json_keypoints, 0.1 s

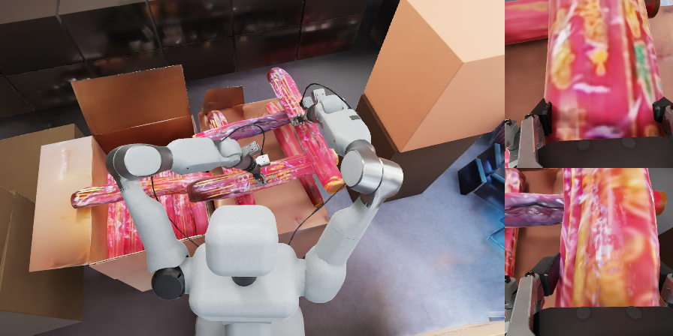R 660 -218 1014, 50 17 -85, 32 -95 0, 77. L 456 -72 890, 15 -46 -87, -95 -31 0, 77. Camera -170 -32 2023, 51 1 -86, 1 -100 -1
{"right": {"points": [599.7, -238.7, 1116.0, 644.2, -172.6, 1014.1, 675.1, -264.0, 1014.0]}, "left": {"points": [438.4, -17.0, 995.3, 410.1, -87.5, 890.4, 502.3, -57.2, 890.1]}}

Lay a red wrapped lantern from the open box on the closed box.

{"right": {"points": [599.7, -238.7, 1115.9, 650.6, -191.7, 1014.0, 668.6, -245.1, 1013.9]}, "left": {"points": [446.5, -38.1, 992.3, 437.8, -102.4, 887.5, 491.0, -85.0, 887.3]}}
